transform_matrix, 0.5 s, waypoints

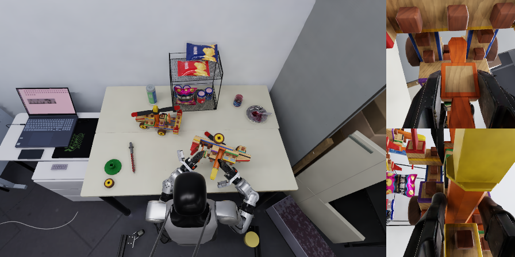R 241 -140 222, 68 69 25, -35 0 94, 29. L 284 -57 232, 64 -73 23, -31 3 95, 31. Camera -157 8 1169, 53 -2 -85, -1 -100 2
right matrix: -0.645 -0.353 0.677 0.241 0.723 0.003 0.691 -0.140 -0.246 0.936 0.254 0.222; gripper: 0.029
left matrix: 0.703 -0.305 0.643 0.284 0.682 0.033 -0.730 -0.057 0.202 0.952 0.232 0.232; gripper: 0.031

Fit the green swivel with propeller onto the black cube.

right matrix: -0.646 -0.353 0.677 0.241 0.723 0.003 0.691 -0.140 -0.246 0.936 0.253 0.222; gripper: 0.000
left matrix: 0.705 -0.305 0.640 0.284 0.679 0.032 -0.733 -0.060 0.203 0.952 0.230 0.231; gripper: 0.000
